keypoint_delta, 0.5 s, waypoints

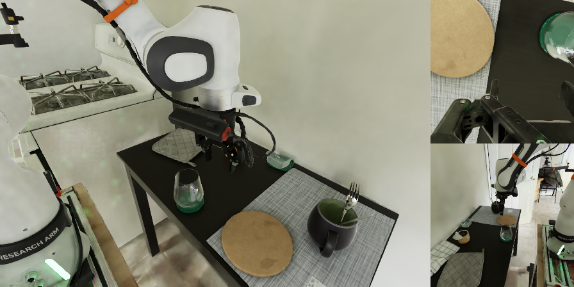R 15 342 440, 5 100 3, -79 2 61, 72. Camera 518, 0 53 85, 100 -1 0

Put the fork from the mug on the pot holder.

R594496478495500504509498506
